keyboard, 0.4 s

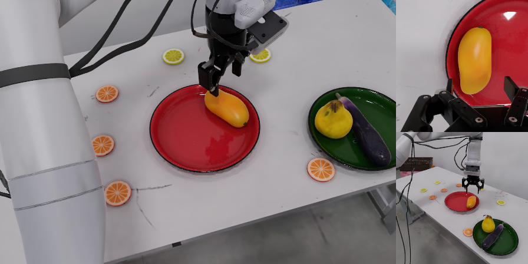R 34 605 561, 0 100 1, -67 1 -74, 74. Camera 707, -3 81 58, 100 4 0

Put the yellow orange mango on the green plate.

> d4 f47 s5
